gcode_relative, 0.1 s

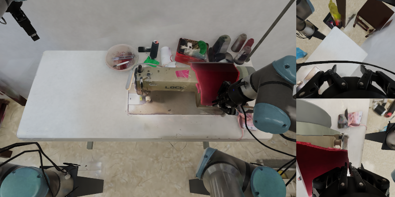R 300 -277 180, 12 26 -96, -99 0 -12, 9. L 520 429 333, 0 0 -100, 77 64 0, 87. Camera 2 5 853, 43 -1 -90, 0 -100 1

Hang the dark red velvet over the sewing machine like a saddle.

T1 G91 G1 X0.2 Y0.1 Z-0.9 A0.0 B-0.1 C0.0 S0.0
T2 G91 G1 X0.0 Y0.0 Z0.0 A0.0 B0.0 C0.0 S87.6
